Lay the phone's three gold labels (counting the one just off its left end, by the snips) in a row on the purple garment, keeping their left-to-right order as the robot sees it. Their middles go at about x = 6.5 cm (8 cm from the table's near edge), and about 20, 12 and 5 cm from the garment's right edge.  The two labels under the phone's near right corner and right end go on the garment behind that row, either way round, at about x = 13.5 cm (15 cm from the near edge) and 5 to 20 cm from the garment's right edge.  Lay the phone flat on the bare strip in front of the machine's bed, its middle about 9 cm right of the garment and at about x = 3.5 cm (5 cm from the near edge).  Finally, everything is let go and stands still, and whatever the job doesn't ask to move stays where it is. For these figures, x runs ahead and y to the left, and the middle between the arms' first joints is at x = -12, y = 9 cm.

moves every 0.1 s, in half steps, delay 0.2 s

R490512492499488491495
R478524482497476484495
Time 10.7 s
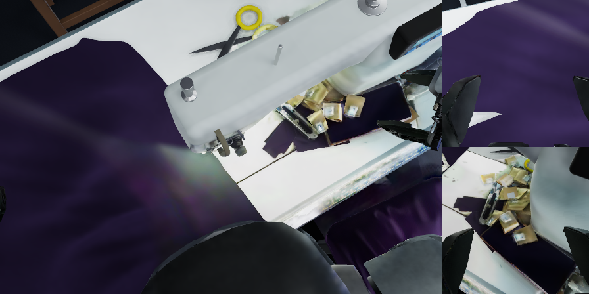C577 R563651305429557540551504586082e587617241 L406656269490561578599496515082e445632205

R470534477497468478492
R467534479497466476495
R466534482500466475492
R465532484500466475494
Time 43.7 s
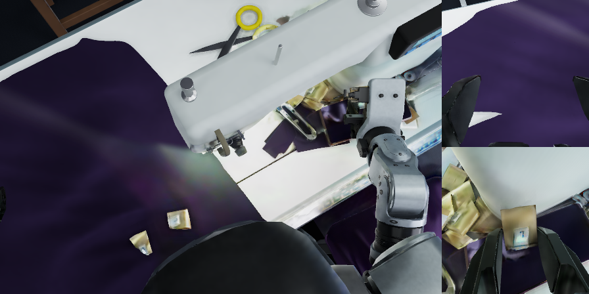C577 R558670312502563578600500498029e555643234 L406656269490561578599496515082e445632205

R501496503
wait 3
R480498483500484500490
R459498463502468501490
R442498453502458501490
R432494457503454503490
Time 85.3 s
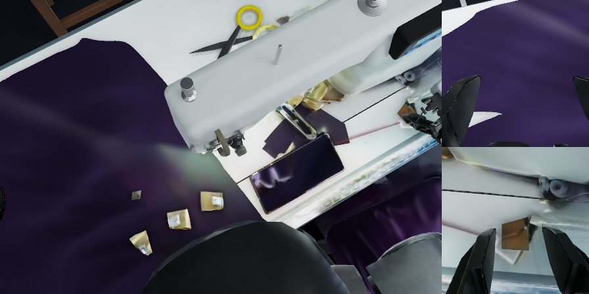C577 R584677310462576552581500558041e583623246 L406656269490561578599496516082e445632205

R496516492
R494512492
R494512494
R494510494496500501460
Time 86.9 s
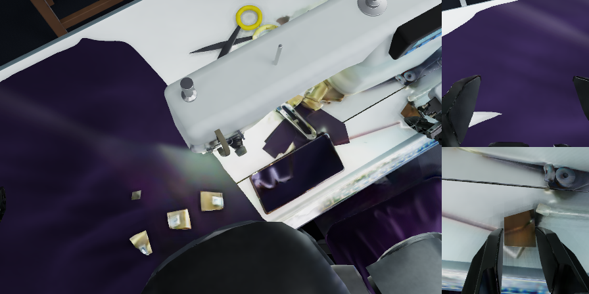C577 R584678308463578550581501559027e583623246 L406656269490561578599496516082e445632205

R495486509
R497490508
R497490508
R497492508
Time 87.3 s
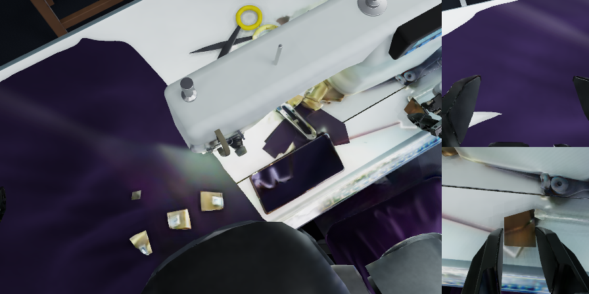C577 R584675309462578550581501559027e584621245 L406656269490561578599496516082e445632205

R498492506
R499494504
R499496504
hold
hold
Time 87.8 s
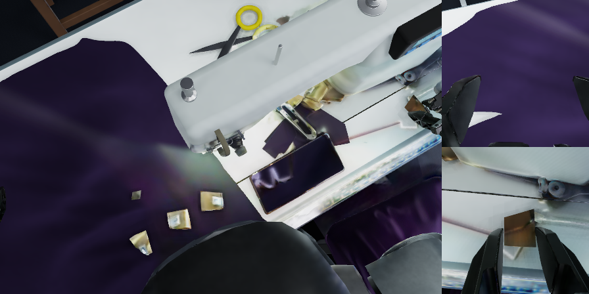C577 R584674309462577551581500559027e584621245 L406656269490561578599496516082e445632205

hold
R480496496501496503490
R461492489501492503490
R446490486503488503490
R440490482503488503490
R435490481504488506490
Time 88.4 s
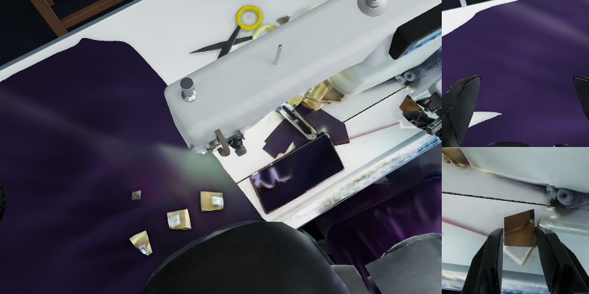C577 R580673309459576551578500562027e584621243 L406656269490561578599496516082e445632205

R432492477504488506490
R427492474504486506490
R423492471503484505490
R419494465504484506490
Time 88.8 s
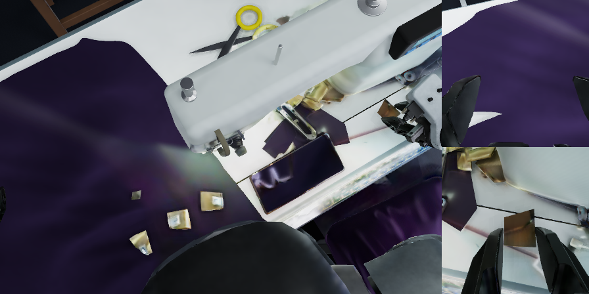C577 R569671305454573550573500568027e584621239 L406656269490561578599496516082e445632205

R420496463504484506490
R439500469503488505490
R441500468503486505490
R437504462503486505490
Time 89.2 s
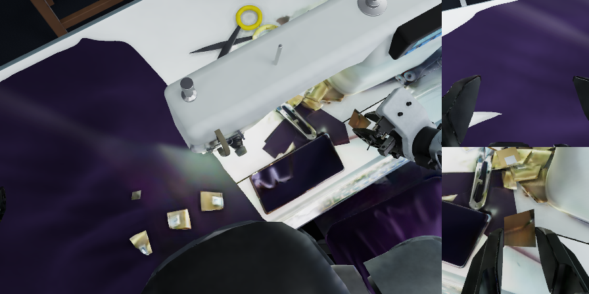C577 R555669300446570547566500575027e584622235 L406656269490561578599496516082e445632205

R430504458503486505490
R426502457503484505490
R425504452503484505490
R421504451503482505490
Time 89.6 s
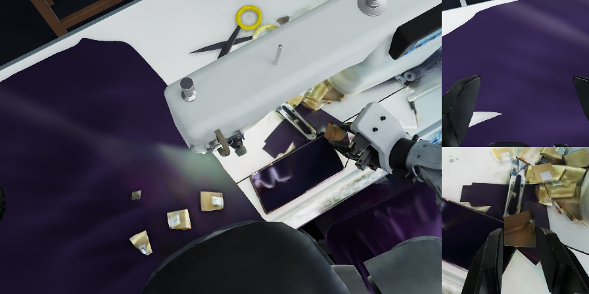C577 R543669294440567543559500581027e582623232 L406656269490561578599496516082e445632205

R445504463501488504490
R445504463501488504490
R435502460502488507490
R430502456502486507490
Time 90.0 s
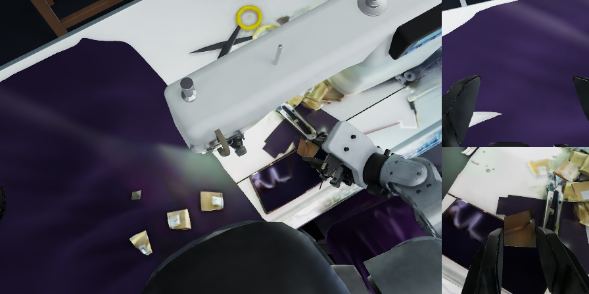C577 R533669288435565539552500586027e581625230 L406656269490561578599496516082e445632205

R426500455502484507490
R423500453502484507490
R433500459501488504490
R434500457501488504490
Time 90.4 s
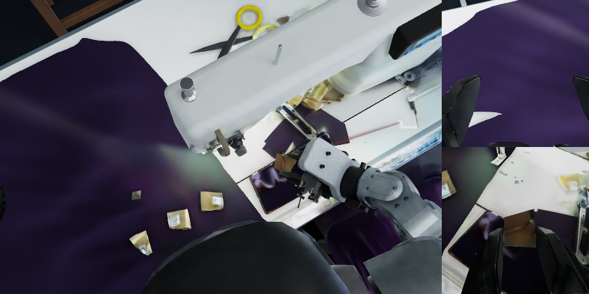C577 R523669282430562535545500589027e580626229 L406656269490561578599496516082e445632205

R427500453500486506490
R441498462498488506490
R440498459498488506490
R431498454500488506490
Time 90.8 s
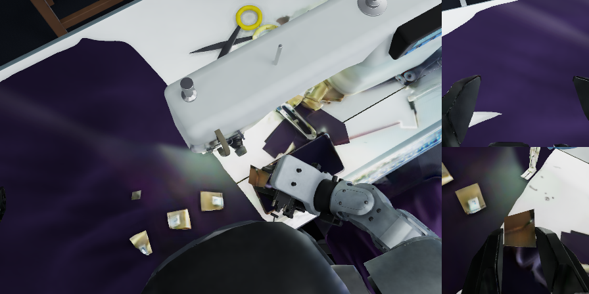C577 R512669276426561530538500593027e577630230 L406656269490561578599496516082e445632205

R441496462500490506490
R440496459499488504490
R431494454498488506490
R440494459500490506490
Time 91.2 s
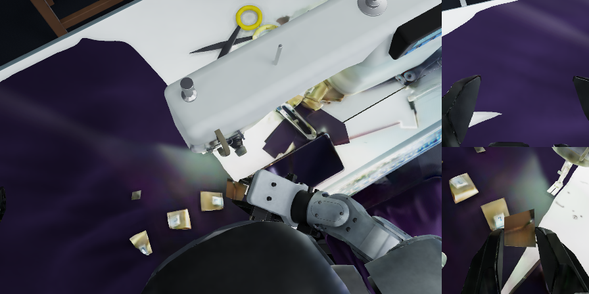C577 R504670271424560527533499594027e574633231 L406656269490561578599496516082e445632205

R438496465498490506490
R426498469499490504490
R427498472499490504490
R430502481497494501490
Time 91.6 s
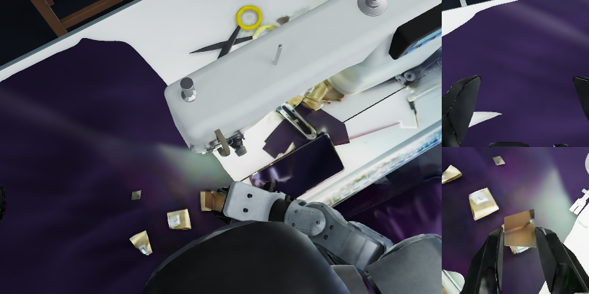C577 R494669268422558524529499596027e568637234 L406656269490561578599496516082e445632205

R423502496
R435500498
R445504501497498501490
R445502507
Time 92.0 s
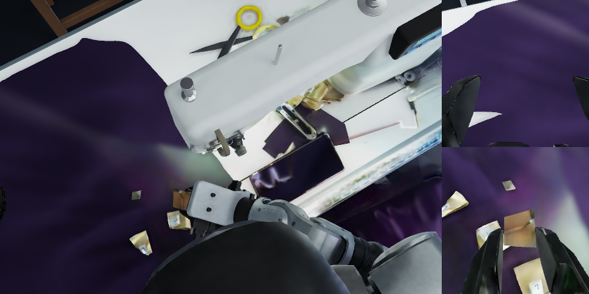C577 R481670268421557523527499596027e557643238 L406656269490561578599496516082e445632205

R439496512499500504490
R461498502
R470504496
R470506496
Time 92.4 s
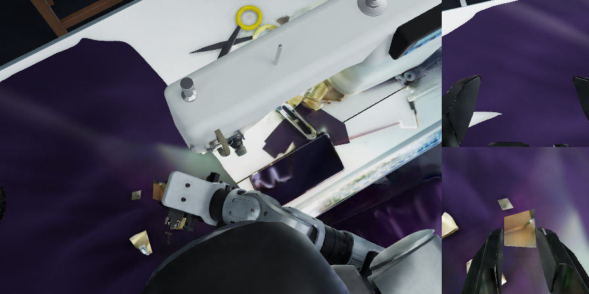C577 R474671272422558523529500596027e550644242 L406656269490561578599496516082e445632205

R463504496
R466500493501498504490
R474500489
R479500487500496506490
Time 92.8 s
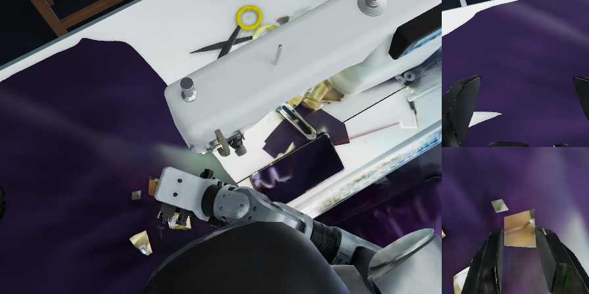C577 R472675273423559524530499596027e547645243 L406656269490561578599496516082e445632205

R479502487502496507490
R480502485500496506490
R482502484501496504490
R482494484500494506514
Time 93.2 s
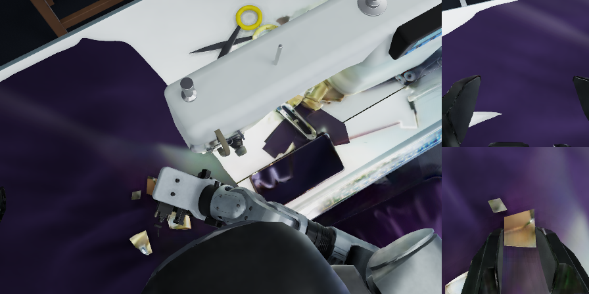C577 R471677274423559525530499595027e546645242 L406656269490561578599496516082e445632205

R482490484501494504513
R482490484499494504510
R483490482499494504500
R483490482499494504500
